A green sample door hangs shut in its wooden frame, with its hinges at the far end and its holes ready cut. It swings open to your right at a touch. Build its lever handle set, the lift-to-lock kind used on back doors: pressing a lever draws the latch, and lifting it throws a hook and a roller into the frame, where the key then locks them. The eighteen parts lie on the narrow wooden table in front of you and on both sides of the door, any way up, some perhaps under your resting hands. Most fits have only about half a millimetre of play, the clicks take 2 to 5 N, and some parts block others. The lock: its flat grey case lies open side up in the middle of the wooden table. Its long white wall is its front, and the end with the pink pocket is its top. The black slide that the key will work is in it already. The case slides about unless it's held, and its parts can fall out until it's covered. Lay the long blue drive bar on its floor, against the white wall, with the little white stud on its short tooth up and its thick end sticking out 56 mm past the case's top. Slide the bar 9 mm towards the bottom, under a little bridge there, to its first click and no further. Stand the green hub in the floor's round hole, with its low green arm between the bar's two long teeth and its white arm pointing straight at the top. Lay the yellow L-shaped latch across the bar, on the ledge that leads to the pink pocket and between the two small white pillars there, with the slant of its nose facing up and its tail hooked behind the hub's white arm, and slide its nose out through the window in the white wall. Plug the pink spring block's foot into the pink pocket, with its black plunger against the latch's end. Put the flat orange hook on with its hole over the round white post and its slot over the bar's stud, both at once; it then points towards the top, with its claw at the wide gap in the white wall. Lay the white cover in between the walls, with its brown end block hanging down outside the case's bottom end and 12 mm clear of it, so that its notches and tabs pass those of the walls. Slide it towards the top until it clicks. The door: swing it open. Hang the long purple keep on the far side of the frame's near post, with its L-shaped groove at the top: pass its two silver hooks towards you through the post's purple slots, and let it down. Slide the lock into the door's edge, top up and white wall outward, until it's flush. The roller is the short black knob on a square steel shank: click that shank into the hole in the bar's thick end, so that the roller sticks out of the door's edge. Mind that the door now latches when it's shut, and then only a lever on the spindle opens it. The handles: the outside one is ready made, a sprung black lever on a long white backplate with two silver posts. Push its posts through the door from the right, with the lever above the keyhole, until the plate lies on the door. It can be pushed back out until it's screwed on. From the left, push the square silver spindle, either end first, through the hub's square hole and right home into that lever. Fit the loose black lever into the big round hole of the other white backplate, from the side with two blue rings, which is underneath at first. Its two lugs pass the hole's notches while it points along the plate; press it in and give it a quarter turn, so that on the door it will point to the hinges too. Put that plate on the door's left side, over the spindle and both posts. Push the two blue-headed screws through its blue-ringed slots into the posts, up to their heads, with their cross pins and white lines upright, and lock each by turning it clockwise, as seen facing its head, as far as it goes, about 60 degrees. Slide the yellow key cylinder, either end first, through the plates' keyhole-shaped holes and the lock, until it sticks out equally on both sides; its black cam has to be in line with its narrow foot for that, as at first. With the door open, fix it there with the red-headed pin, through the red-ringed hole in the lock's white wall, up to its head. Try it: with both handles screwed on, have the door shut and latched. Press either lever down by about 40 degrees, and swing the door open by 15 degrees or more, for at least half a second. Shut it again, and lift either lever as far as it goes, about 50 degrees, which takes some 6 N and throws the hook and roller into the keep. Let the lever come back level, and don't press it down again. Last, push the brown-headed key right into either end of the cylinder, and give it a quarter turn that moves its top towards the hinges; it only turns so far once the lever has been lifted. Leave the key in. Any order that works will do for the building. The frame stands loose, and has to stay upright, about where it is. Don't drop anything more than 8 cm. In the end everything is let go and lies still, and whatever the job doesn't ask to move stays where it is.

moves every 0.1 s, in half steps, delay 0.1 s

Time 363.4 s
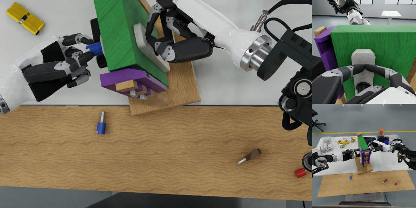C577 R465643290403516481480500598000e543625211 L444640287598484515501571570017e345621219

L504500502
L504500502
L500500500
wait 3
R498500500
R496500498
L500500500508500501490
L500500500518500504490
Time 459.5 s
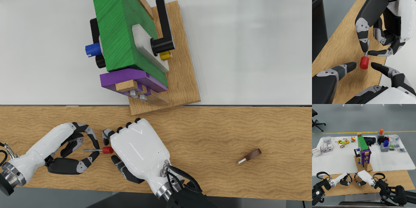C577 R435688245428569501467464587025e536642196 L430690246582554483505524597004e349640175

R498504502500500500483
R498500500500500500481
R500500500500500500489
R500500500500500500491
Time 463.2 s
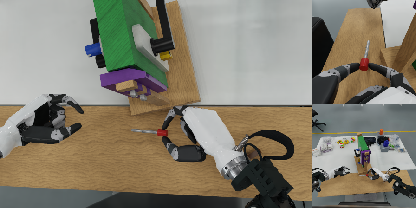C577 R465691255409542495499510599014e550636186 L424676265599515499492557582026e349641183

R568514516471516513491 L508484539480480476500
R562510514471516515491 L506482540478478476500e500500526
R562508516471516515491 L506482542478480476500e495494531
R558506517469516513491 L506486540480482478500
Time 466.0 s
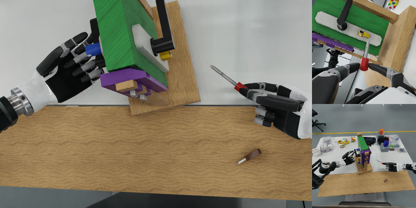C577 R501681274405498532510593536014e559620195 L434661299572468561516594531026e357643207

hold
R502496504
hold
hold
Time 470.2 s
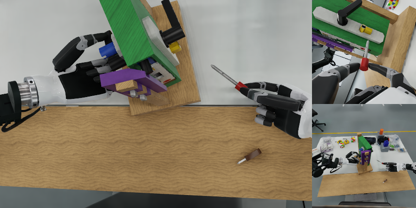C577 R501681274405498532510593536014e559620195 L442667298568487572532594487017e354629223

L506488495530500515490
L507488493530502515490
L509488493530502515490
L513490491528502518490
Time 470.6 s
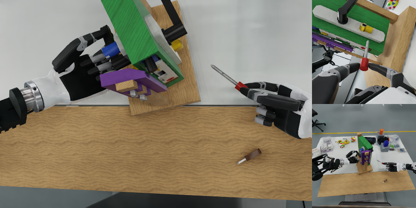C577 R501681274405498532510593536014e559620195 L442662299569478568521597510017e353627223

L517488488526502520490
L519488486524502522490
L521494486511502513490
L523500488501502506490
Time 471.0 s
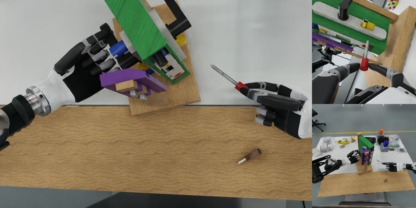C577 R501681274405498532510593536014e559620195 L444659299572477565508596526017e354627225

L523502488e510488517
L523500488496502502490e508484519
L521500490
L519500490498502502490
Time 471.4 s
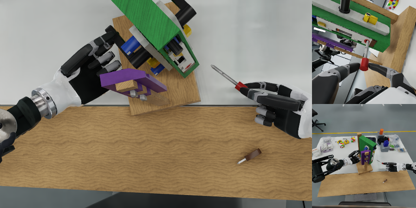C577 R501681274405498532510593536014e559620195 L447660298573479566505597525017e355626227

L515500491
L509500493e503492508
L507500493e501492506
L505498493
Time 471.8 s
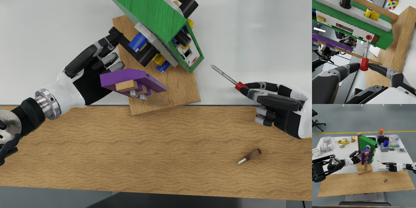C577 R501681274405498532510593536014e559620195 L448660297573480566504597524017e356625228

L504500496
L506500495
L504500496
L504500496
L504500496
L504500498
R494500497511500491491 L504500498
R489500495524502480491 L504500498
R485502489526502478491
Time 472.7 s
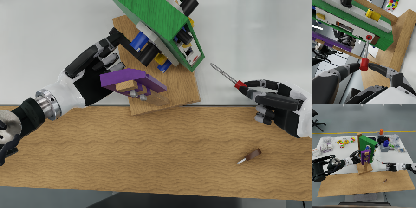C577 R500681275405503532518588545014e560619194 L448660297573480565505597524017e356625228

R485502487526500478491
R485502489526500476491
R485502489526500476491
R485500491526500478491
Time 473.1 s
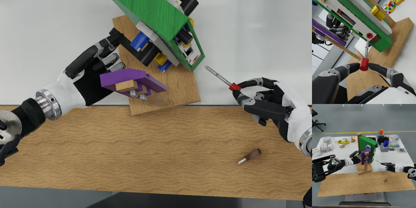C577 R498681274407513534533572561014e561619190 L448660297573480565505597524017e356625228

R487500493526500478491
R488502495528502477491
R486502497528502479491
R486502497526500480491
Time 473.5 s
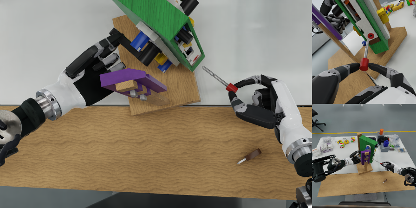C577 R497681274411522539545550574014e561621189 L448660297573480565505597524017e356625228

R488502501526500478491
R488500505526500478491
R488500505526500478491
R491500507528500477491
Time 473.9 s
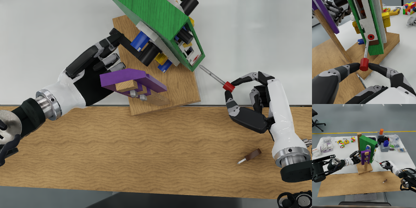C577 R495680275415529545552525582014e559624189 L449660297573480565505597524017e356625228

R493502507528502477491
R494504505515502489491e485524491
R494504499e493516489
R497508494
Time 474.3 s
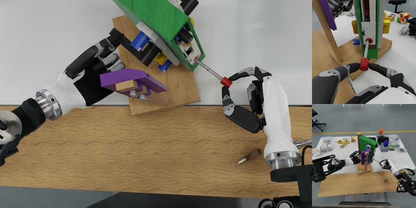C577 R495680276419532549554509584014e556628189 L449660297573480565505597524017e356625228

R498504496
hold
Re494518476
Re484536453
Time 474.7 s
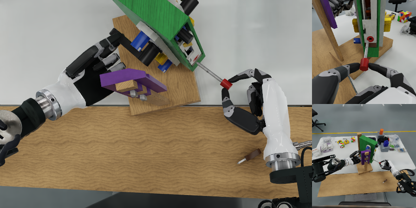C577 R495679277419531549554507584014e555630186 L449660297573480565505597524017e356625228

R497514488e477544444
R499510492e471544442
R501514492e462546441
R505518489494502499491e454550436
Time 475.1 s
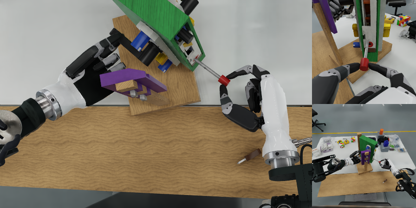C577 R493679277418530549553508584014e551637179 L449660297573480565505597524017e356625228

R509516491e446550437
R511514493
R514512495
R518508498497500494491
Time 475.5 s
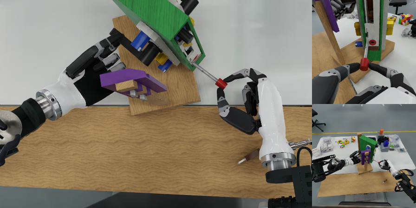C577 R492680276418529549553510584014e547641173 L449660297573480565505597524017e356625228

R518506500497502494491
R520504502499502494491
R520504502499502494491
R520504502499502492491
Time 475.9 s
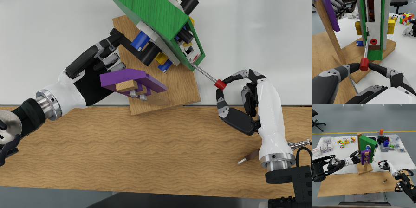C577 R492680275417529548553511584014e546641173 L449660297573480565505597524017e356625228

R520504502499502492491
R526504500499502494491
R530502497499502494491
R534504499499502492491
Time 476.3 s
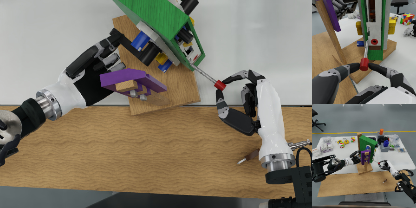C577 R492680275417528548552511585014e547641173 L449660297573480565505597524017e356625228

R535506505499506490491
R537508509499508490491
R535508511499508492491
R537508513499510492491
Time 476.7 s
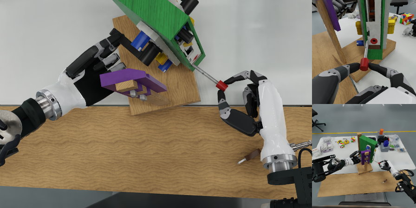C577 R493680275417529549553511584014e547641173 L449660297573480565505597524017e356625228

R535504511499508492491
R531504507499506490491
R531504505499504490491
R528504503499504492491
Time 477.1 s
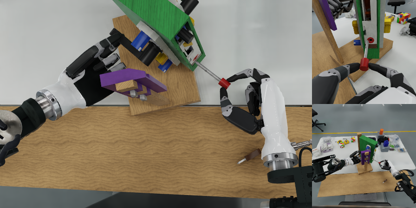C577 R494680276419529550555510583014e546642173 L449660297573480565505597524017e356625228

R528504503499504492491
R528504503497504492491
R527498508501504494491
R523492510504504496491
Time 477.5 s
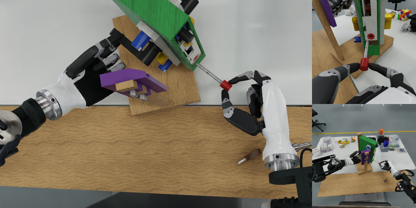C577 R495681276419531550555511583014e545642171 L449660297573480565505597524017e356625228

R517496507
R512498505
R506496503
R504498502
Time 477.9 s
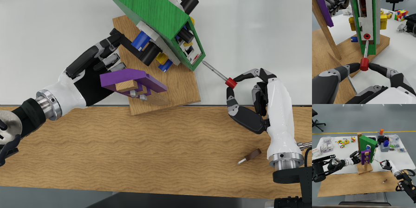C577 R497681276420532551556510582014e545643171 L449660297573480565505597524017e356625228

R502498502
hold
hold
R496498502
R492498505500498502491
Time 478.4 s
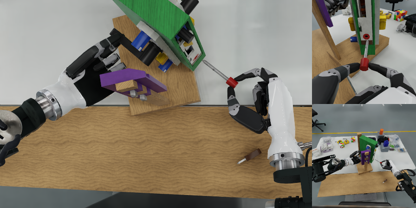C577 R497681276420532551556510582014e545643171 L449660297573480565505597524017e356625228

R490496505
R490496505498500502491
R494498505
R496496502
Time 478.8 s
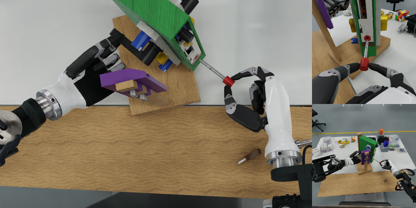C577 R495680277419531550556511582014e544643171 L449660297573480565505597524017e356625228

hold
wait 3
R500500502500498502491
R498500502
R502502502500500502491
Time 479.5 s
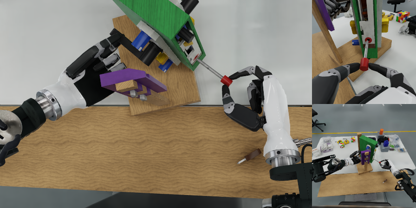C577 R495680277419531550555512583014e544643172 L449660297573480565505597524017e356625228

R502502502
R498502502
R494502503
R494500505
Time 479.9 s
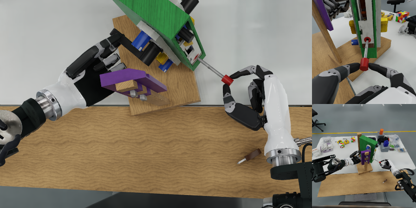C577 R495681278419530550555512583014e544643172 L449660297573480565505597524017e356625228

R494500505
R494500503
R494500503
R494500505
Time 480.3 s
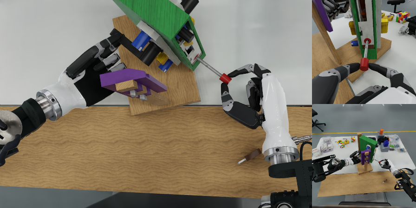C577 R494680278419530550555512583014e543644173 L449660297573480565505597524017e356625228

R494500505
R494500505
R494500505
R491500507
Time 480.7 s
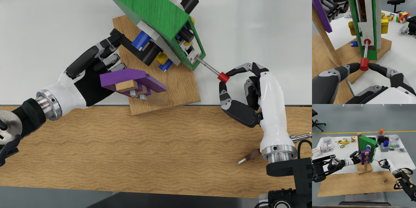C577 R493681279419530550555512583014e543644173 L449660297573480565505597524017e356625228

R489500509
R489498509
R489498509
R491500507
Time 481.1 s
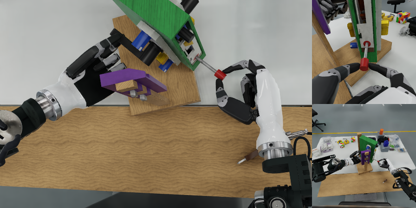C577 R491681281419530550555512583014e542645175 L449660297573480565505597524017e356625228

R492500505
R492500505
R494500505
R494500505
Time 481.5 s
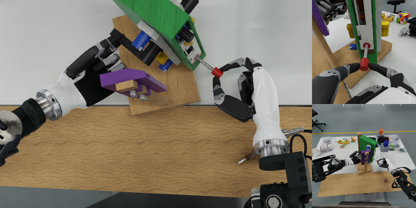C577 R490681281419530550555512583014e541645176 L449660297573480565505597524017e356625228

R496500502
hold
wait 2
R498500502502498500491
hold
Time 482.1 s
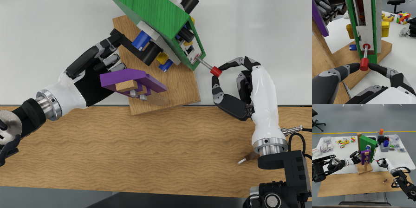C577 R490681282419530550555511583014e541645176 L449660297573480565505597524017e356625228

R498500502502498498491
R498498502
R496498504
R494500505
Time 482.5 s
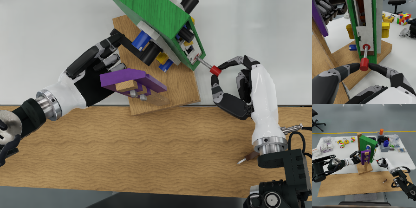C577 R490681282418530549554511583014e540645177 L449660297573480565505597524017e356625228

R491500507
R491500507
R489498507
R489498507
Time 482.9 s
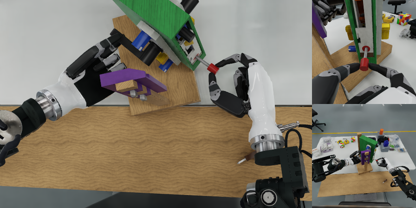C577 R488681283419530550555510583014e540646178 L449660297573480565505597524017e356625228

R491498507
R489500507
R487500507
R487498507
